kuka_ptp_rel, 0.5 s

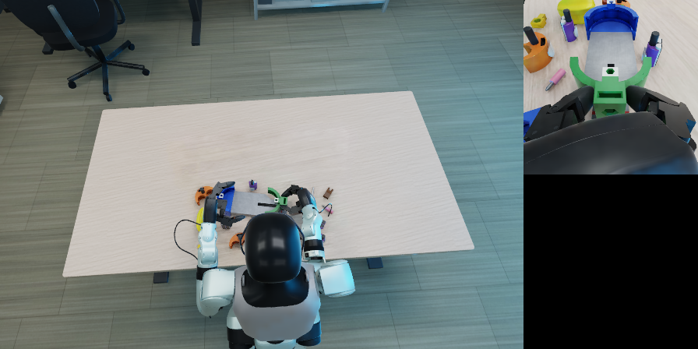R joints -24 7 -10 6 -45 19 17, 325 -54 75, 14 85 -50, 99 -17 0, 31, tips -12 62 127, -11 101 125, -47 42 56. L joints -6 16 8 -34 -2 20 -6, 276 103 224, 29 -96 -5, 88 25 40, 94, tips 19 25 124, 20 135 130, 46 40 54. Camera -112 27 1105, 47 -1 -88, -5 -100 -2

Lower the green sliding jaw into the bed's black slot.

R: PTP_REL {A1 -0.07, A2 -0.15, A3 -0.28, A4 2.88, A5 0.69, A6 -2.20, A7 -1.86}
R: GRIP(0.0)
